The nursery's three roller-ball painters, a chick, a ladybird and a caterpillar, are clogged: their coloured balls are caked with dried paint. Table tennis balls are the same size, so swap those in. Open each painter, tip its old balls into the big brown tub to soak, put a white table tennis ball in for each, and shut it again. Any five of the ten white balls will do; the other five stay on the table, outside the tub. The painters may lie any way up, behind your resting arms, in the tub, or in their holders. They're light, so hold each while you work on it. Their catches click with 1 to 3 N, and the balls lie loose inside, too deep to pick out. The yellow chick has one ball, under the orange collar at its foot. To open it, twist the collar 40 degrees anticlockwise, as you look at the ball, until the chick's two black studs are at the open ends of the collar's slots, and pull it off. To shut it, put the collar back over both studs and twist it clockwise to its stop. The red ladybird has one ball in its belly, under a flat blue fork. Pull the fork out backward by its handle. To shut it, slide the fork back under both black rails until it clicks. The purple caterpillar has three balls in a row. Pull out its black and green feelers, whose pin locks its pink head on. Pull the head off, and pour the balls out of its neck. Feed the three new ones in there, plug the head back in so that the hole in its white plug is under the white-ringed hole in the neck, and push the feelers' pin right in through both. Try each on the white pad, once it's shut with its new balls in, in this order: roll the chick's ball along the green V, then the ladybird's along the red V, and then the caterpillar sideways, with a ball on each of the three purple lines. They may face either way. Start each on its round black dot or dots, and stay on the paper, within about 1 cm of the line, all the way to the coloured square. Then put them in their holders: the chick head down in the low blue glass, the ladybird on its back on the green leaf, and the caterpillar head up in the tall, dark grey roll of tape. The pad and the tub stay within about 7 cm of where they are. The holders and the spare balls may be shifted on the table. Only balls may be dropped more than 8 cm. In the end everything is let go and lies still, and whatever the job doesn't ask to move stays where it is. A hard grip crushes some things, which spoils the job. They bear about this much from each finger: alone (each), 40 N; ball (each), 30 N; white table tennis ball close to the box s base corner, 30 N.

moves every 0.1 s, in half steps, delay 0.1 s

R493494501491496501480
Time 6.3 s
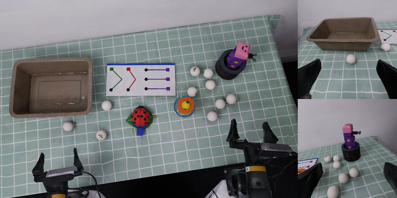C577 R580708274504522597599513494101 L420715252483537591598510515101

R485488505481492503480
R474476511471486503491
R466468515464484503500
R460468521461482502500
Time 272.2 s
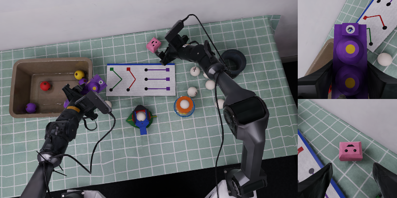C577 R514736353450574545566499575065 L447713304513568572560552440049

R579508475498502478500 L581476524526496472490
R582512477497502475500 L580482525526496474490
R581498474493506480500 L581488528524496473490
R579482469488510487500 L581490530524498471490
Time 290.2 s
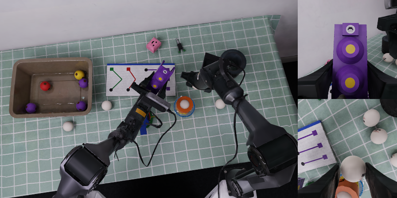C577 R542722310494598517596511473039 L506715317549508587584522451049

R510408508535470505500
R481406531530480516500
R459406548521488528500
R439418555511494532500
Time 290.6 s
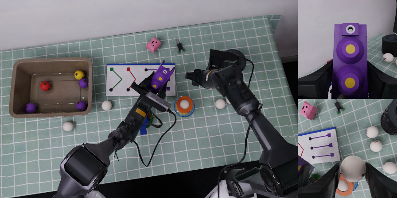C577 R540709314484594531597521487039 L506715317549508587584522451049

R432430552505496532500
R435448543497496529500
R432460535494492526500
R430464530494488526500
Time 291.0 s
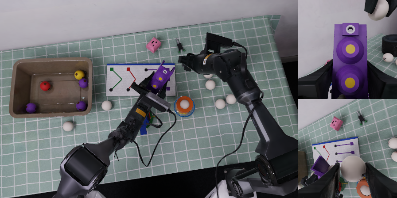C577 R529699323468589532592537489039 L506715317549508587584522451049

R434468525496488522500
R455476515498492516500
R464494499498494510500
R468508489500494506500
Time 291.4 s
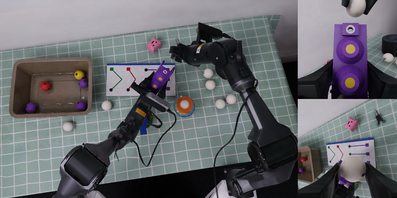C577 R521697326459586529589545491039 L506715317549508587584522451049

R468514489500494504500
R474514494500496504500
R481512494
R485512494
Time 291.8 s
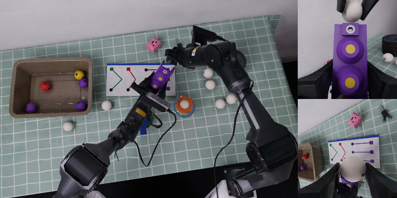C577 R518699325457586527588546493039 L506715317549508587584522451049

R485512494
R485510494
R485508494
R488508493
